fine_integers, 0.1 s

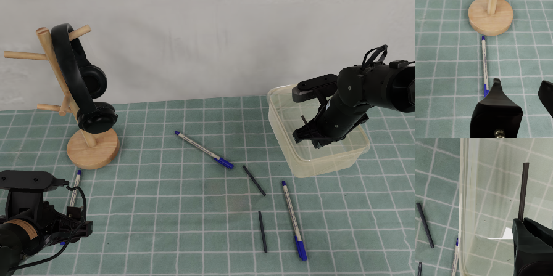R 450 -175 61, 22 7 -97, 30 -95 0, 4. L 288 299 97, 64 -4 -77, -9 -100 -2, 50. Camera 35 38 641, 60 2 -80, -1 -100 -4
44980,-17479,6102,-30515,-4682,-3538,424,28817,29927,9683,29416,-1361,10578,5028

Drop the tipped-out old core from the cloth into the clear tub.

46141,-17878,6791,-30549,-4305,-3871,0,28833,29916,9699,29406,-1360,10577,4988
